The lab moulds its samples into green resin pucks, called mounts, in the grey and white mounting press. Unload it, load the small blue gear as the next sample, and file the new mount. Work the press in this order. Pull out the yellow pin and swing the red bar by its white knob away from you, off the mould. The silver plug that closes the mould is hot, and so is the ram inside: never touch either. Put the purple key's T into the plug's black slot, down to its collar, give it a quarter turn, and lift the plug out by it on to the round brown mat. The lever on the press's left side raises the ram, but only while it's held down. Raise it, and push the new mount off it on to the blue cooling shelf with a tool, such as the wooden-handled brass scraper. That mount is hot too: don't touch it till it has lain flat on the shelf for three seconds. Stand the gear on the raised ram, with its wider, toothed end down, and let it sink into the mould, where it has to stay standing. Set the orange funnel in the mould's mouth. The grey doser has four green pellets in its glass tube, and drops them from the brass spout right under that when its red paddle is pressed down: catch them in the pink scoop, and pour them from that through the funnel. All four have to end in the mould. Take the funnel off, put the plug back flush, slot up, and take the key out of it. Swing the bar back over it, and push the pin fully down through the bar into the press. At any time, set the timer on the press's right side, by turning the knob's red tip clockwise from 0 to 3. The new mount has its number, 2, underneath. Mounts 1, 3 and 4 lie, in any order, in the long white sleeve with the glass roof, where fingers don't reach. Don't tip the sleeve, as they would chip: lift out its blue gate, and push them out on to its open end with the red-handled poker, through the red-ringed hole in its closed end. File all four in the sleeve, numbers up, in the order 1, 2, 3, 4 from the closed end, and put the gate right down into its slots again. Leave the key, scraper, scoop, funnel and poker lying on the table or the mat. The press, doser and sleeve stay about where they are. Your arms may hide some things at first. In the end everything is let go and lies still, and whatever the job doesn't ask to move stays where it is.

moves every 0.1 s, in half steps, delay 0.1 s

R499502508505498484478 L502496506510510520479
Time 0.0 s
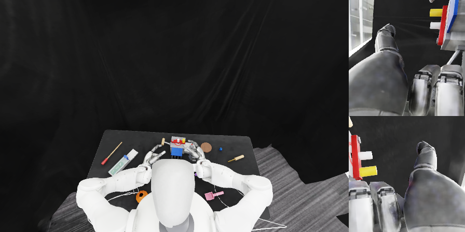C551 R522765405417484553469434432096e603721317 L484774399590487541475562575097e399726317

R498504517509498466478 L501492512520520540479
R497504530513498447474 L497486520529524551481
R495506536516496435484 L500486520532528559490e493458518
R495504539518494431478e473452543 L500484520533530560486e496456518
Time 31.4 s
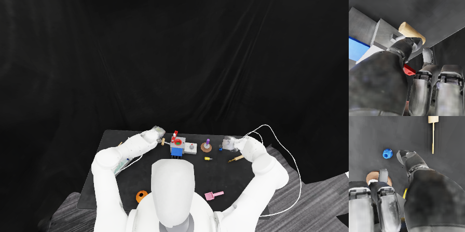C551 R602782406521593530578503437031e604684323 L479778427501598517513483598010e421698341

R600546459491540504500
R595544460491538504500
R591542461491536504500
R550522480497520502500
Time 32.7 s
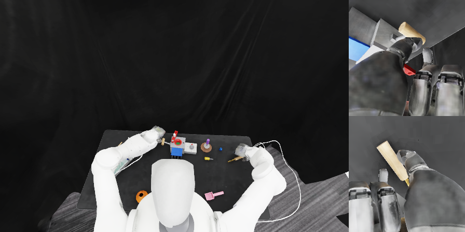C551 R623798400525595516556499417031e606698322 L479778427501598517513483598010e421698341

R500510500
R501506502501500502491
R498504501501500502491
R498504501500500500486
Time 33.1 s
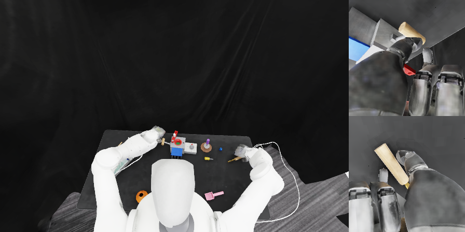C551 R623800400525596516556500417024e605700323 L479778427501598517513483598010e421698341

R500504500500500500491
R500504500500500500491
R500504500500500500494
R499504498498500501494
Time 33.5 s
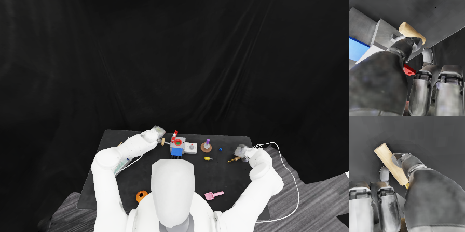C551 R623800400525595517556500417016e605700323 L479778427501598517513483598010e421698341

R500502497497500500494
hold
hold
hold
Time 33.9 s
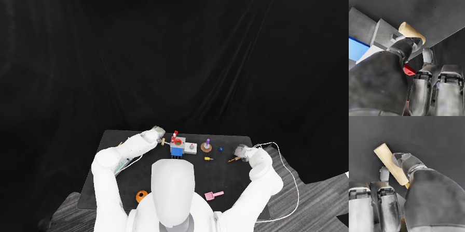C551 R623800400524596516556500417015e605699323 L479778427501598517513483598010e421698341

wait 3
R499468498
R499432498
R502450503
R503488500
hold
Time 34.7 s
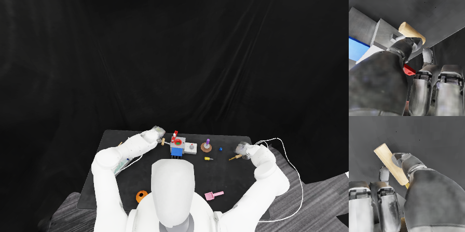C551 R623792400525596516556499417015e607691321 L479778427501598517513483598010e422699341

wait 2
R470460510502504499490 L510514500
R439422519500508497490 L520528500
R420412531503508498490 L517532499
R413424528502510496490 L510528500
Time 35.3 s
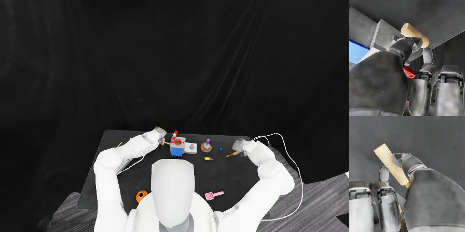C551 R612780403527595515552499415015e606683320 L482782427501598517513483598010e424701341

R407432530502512496490 L503526500
R401436532502512496490 L499524498
R397444533502510496490 L499524498
R395452534502510496490 L499524498
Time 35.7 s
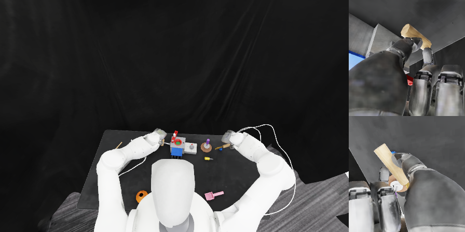C551 R594768409531594513545498411015e602674322 L481786428501598518512482598010e425703342

R393462534501512494490 L502524496
R388470535502512493490 L503524498
R385482535502512493490 L506524498
R385492535501514494490 L509524496
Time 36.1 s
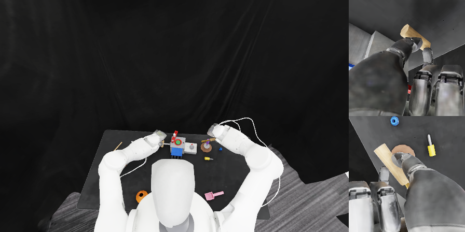C551 R568760417537592511535498406015e588670330 L480792428500598518512482598010e427707342

R385506535501514494490 L512524496
R385516535502512496490 L510524497
R389528532502512496490 L506514498
R395536530501512494490 L503504498
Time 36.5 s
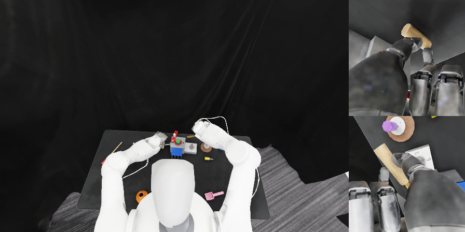C551 R544763425541591508524498403015e571676339 L482796428501598518512482598010e429709342

R417542523500508497490
R437546516500504497490
R470526507
R487508500
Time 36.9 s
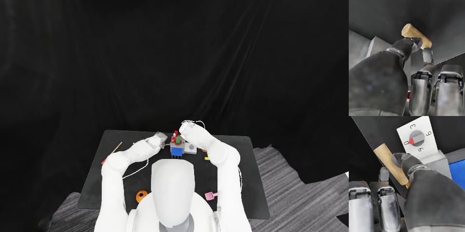C551 R532770429543590507520497402015e558685344 L482796428501598518512482598010e429709342

hold
hold
hold
R499514496500502503490 L502502499
R498528491499504506490 L500504500
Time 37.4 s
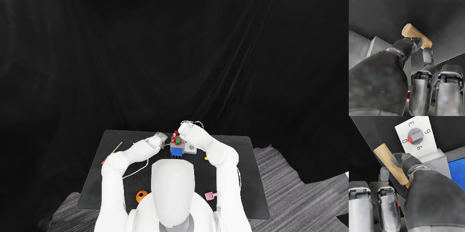C551 R531771429543590506520497402015e557686344 L482796428501598517512483598010e429709342

R497520482
R496508478
R496500475
R497500472
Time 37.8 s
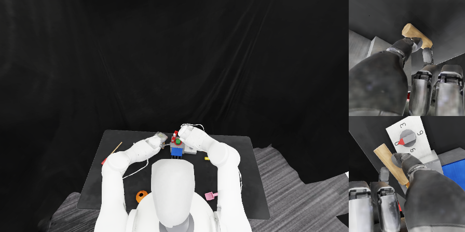C551 R530775424542591505519497402015e559686344 L482796428501598517513483598010e430710342

R498498474e525494496
R496498475e525496496
R498500474
R497500472
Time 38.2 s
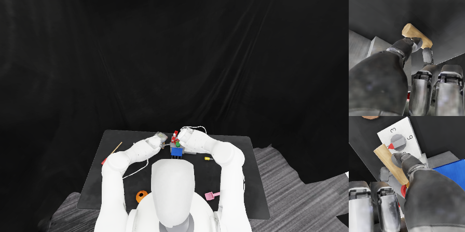C551 R530775419541591505519497402015e564684343 L482796428501598517513483598010e430710342

R497500472
R497498472
R498498474
R496498475
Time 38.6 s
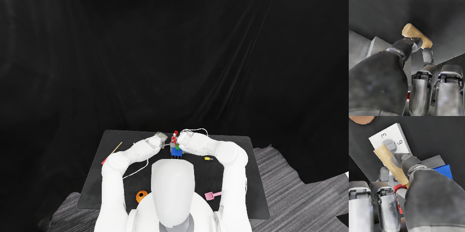C551 R529775412542591505519497402015e567682342 L482796428501598517513483598010e430710342

R495500474
R497500472
R499498486e496484498
R499498498e492488499
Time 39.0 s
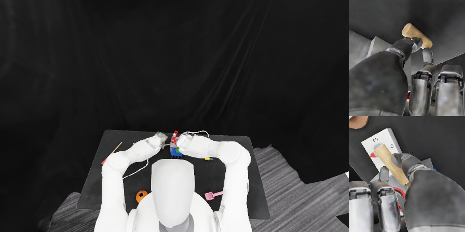C551 R528775407542591505518497402015e569680342 L482796428501598517513483598010e430710342

hold
hold
hold
R502474509 L499500498
R502446519
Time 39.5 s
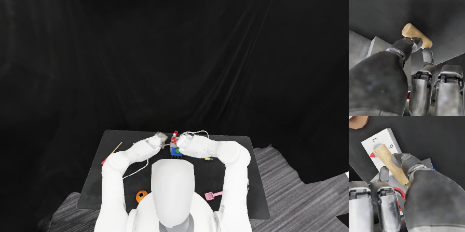C551 R528773407541591505519497402015e569678341 L482796428501598518513482598010e430710342

R525460476485484517490
R544486429468470534490
R553530424482486529490
R545570430500504520490
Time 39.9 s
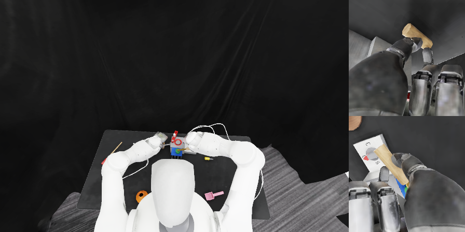C551 R535770398525597498532489406015e582674336 L482796428501598518513482598010e429710342

R535584441506514508490
R528582454509518498490e506532505
R521586461510516493490e485538517
R517590467507516490490
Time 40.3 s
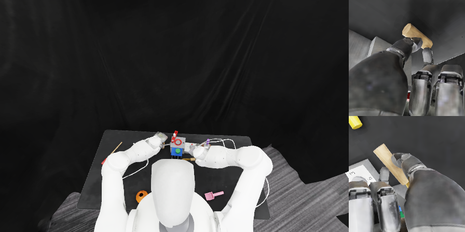C551 R541786388523597500523495403015e588680334 L482796428501598518513482598010e429710342

R508568481504508495490
R501544494
R500524500
R500514500
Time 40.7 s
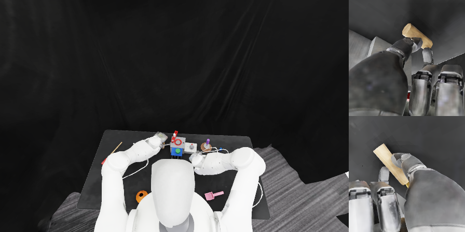C551 R543799384527596501518497402014e584687337 L482796428501598518513482598010e429710342

R500506500502500499520e483494508
R500502500500500500520e482490506
R498498501500500500516
hold
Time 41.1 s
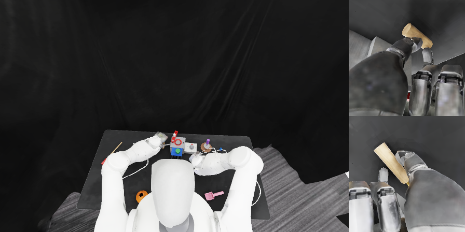C551 R543800385527596502517497402029e583687338 L482796428501598518513482598010e429710342

hold
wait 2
R497470500
R494438499
R530458523501508512500
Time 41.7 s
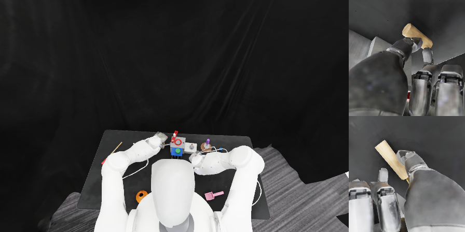C551 R542793384527596502518497402030e585684336 L482796428501598518513482598010e429710342

R562488541502516526500
R574500547503520530500e551506471
R572500545503518528500e543510474
R574498547503518528500
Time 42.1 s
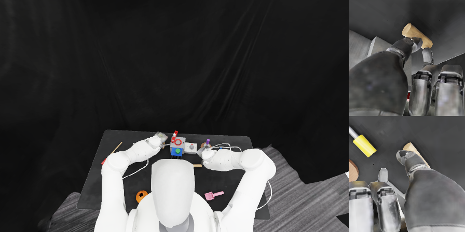C551 R554792393509600501507501400030e593683331 L482796428501598518513482598010e429710342

R575500546503520530500
R576502547503520530500
R576502547503520530500
R583500553504522535505
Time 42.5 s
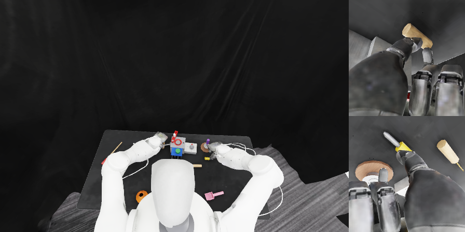C551 R570792403487599504492503400030e601689326 L482796428501598518513482598010e429710342

R589500558504522538505
R584502551503520533500
R575502546503520530500
R539502525502510516500
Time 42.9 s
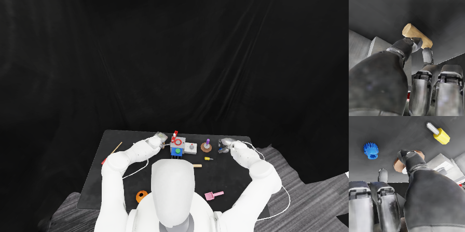C551 R590791416460591512473501404034e603700325 L482796428501598518513482598010e429710342

R508502504
hold
hold
hold
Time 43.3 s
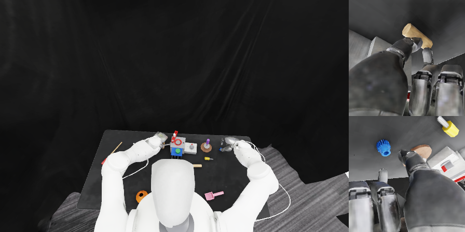C551 R591792417459591512473501404034e602703325 L482796428501598518513482598010e429710342

hold
R498520501498502501500
R497538502
R494536502
R496526501
R497518500
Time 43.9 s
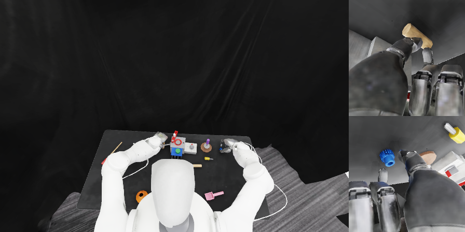C551 R591798417459591512472500404034e599708326 L482796428501598518513482598010e429710342

R498510501
R498504501501500502471
R498500501501500502471
R500500500500500500491
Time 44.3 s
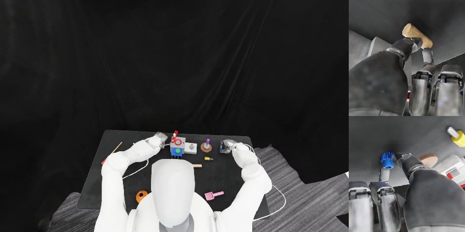C551 R590799417458590512472500404013e598710327 L482796428501598518513482598010e429710342

R502502499500500500495
hold
hold
R499468498
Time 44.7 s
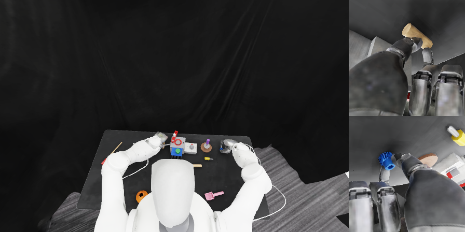C551 R590799417458590512472500404013e600707326 L482796428501598518513482598010e429710342

R499434498
R479434479
R452454454
R424466450
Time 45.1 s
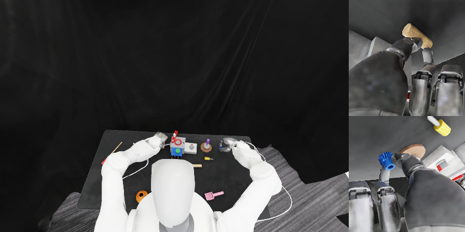C551 R584788412459590512472500404013e605698322 L482796428501598518513482598010e429710342

R402472451
R397474460
R397474470500502500490
R389474484
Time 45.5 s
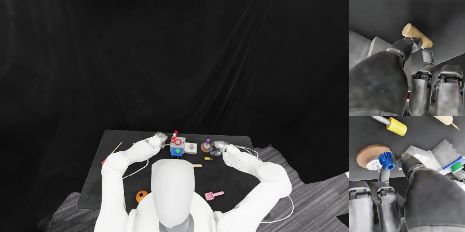C551 R566784404459590512472500404013e608691319 L482796428501598518513482598010e429710342

R384472493
R382472507
R382472520
R389474529
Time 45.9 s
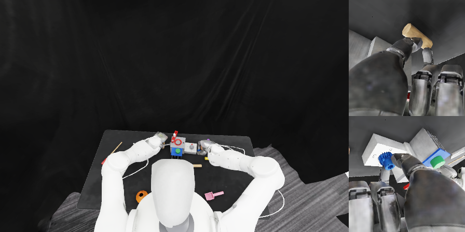C551 R538777404459590512471500404013e600688327 L482796428501598518513482598010e429710342

R398478535500502500490
R411482538
R419482542e426490539
R423482554e418494537
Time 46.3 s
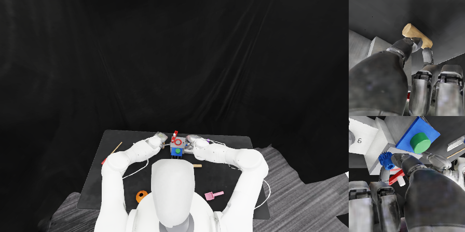C551 R521773411459590512470499405013e588688336 L482796428501598518513482598010e429710342

R421480565
R450506540
R481530517
R496522505
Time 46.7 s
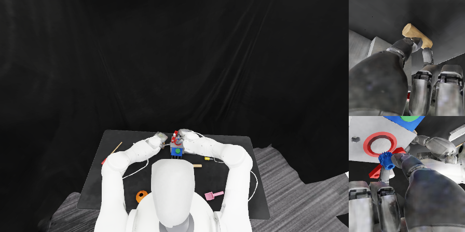C551 R509774422459591512470500405013e574690342 L482796428501598518513482598010e429710342

R496504501e491496502
Re494492502
hold
hold
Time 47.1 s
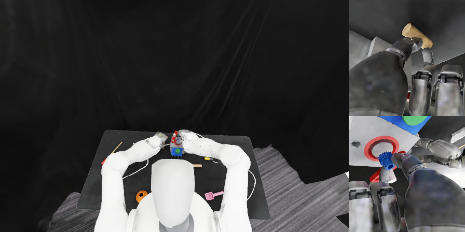C551 R508775421459591512470500404013e572691342 L482796428501598518513482598010e429710342

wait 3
R501508502502500503490
R501516502506500508490
R502516499
R500512500
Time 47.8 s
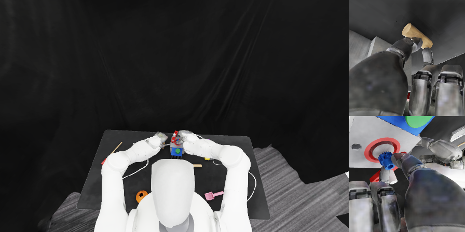C551 R508776422456589515470501405013e573693342 L482796428501598518513482598010e429710342

R500504500500500500519
R500500500500500500519
R500500500500500500514e491490502
Re491490502
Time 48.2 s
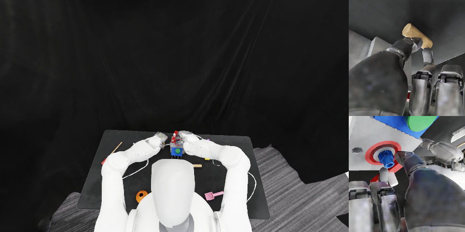C551 R508778422456589515470501405026e573693342 L482796428501598518513482598010e429710342

hold
hold
hold
hold
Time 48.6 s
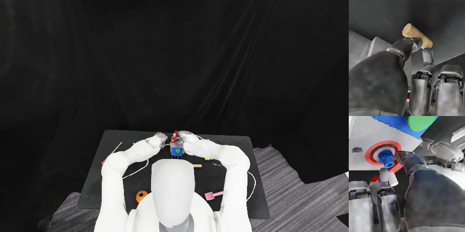C551 R508777422456589515470501405027e572692342 L482796428501598518513482598010e429710342

hold
hold
hold
R504480499499500498509 L497494500
R508460497499500498509 L494488499
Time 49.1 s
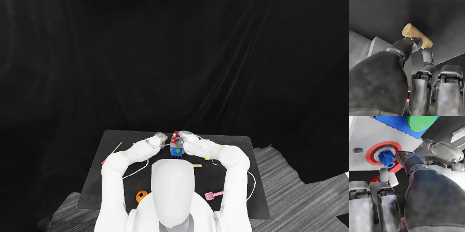C551 R508777422456589514470501404029e572692342 L482796427501598518513482598010e429709342

R507462500500502500523 L494484502
R504470499501500502520 L492484503499500498500
R503484500500500500510 L494484502
R501496502e493488500 L494482502
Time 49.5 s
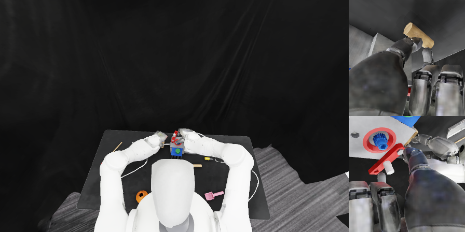C551 R509770421456589515470501405052e574687341 L482792427502598517513483598010e427707342

Re488488501 L496482501
L496484501
L496484501
L498484501
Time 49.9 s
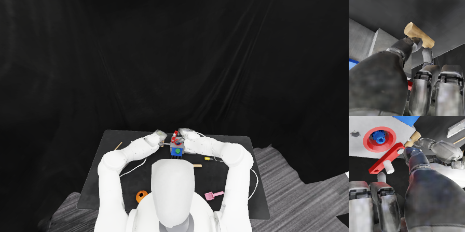C551 R509770421456589515470501405052e573685341 L482789427502598517514483598010e426705342

L498484501
L500482500
L501484502
L501484502
